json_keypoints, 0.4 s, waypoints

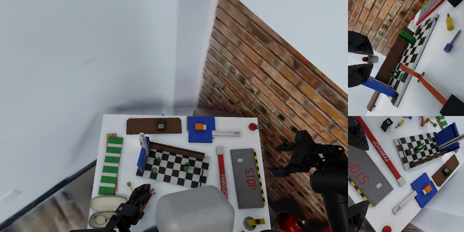R 352 -354 229, 21 55 -81, 85 -52 -13, 92. L 249 144 130, 81 -43 -41, 22 86 -47, 15. Camera 75 47 1248, 41 -1 -91, 1 -100 2
{"right": {"points": [326.8, -419.3, 326.0, 304.2, -324.5, 236.3, 399.4, -382.5, 221.5]}, "left": {"points": [152.0, 195.3, 179.3, 252.6, 158.9, 122.2, 245.0, 129.0, 138.5]}}

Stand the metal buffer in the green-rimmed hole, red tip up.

{"right": {"points": [326.7, -419.6, 326.3, 304.2, -324.7, 236.6, 399.3, -382.7, 221.8]}, "left": {"points": [183.9, 162.7, 178.7, 282.5, 125.8, 120.2, 277.5, 107.5, 126.8]}}
